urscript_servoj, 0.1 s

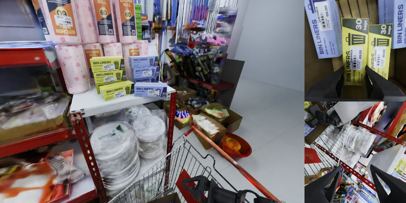R joints -61 -76 92 141 49 -10 17, 400 -75 -248, 56 71 -43, -8 56 83, 78. L joints 38 32 -90 -74 19 34 25, 447 65 -743, 5 -25 -97, -99 -16 0, 43. Torso joints -363. Base. Camera 148 61 223, 89 0 -45, -1 -100 0
servoj([-1.0595, -1.3284, 1.6000, 2.4571, 0.8547, -0.1761, 0.2962]) # right
rq_move(35) # right
servoj([0.6708, 0.5669, -1.5644, -1.2947, 0.3299, 0.5976, 0.4382]) # left
rq_move(133) # left
set_torso([-0.363])
set_base([0.000, 0.000, 0.0000])

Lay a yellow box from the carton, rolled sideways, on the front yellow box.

rq_move(33) # right
servoj([0.6884, 0.6116, -1.5537, -1.3921, 0.3382, 0.6672, 0.4427]) # left
rq_move(171) # left
set_base([0.000, 0.000, -0.0001])
